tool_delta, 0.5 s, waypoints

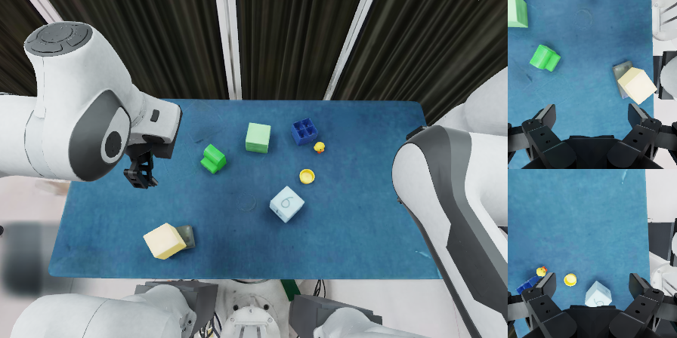R 301 544 190, 0 100 3, -15 3 -99, 85. L -205 564 233, 2 100 -4, -12 -4 -99, 85. Camera 870, 0 93 36, 100 0 0

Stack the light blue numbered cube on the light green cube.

R469503529500500485500 L518465526500515501500
